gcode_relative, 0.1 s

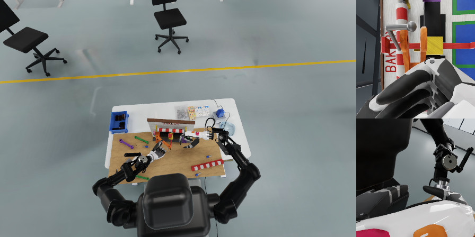R 332 -56 393, -70 68 -23, 63 73 25, 22, tips -25 122 188, -26 166 195, -32 130 140, -50 131 137, -69 135 136. L 434 81 218, 90 -42 11, 11 -1 -99, 23, tips 25 125 189, 26 170 195, 33 132 138, 50 134 137, 68 137 134. Camera 8 -25 1314, 49 -1 -87, -2 -100 0

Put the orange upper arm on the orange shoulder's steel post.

T1 G91 G1 X0.0 Y0.0 Z0.0 A0.0 B0.0 C0.0 S27.7
T2 G91 G1 X1.3 Y0.7 Z0.7 A-0.2 B-0.1 C0.1 S0.0
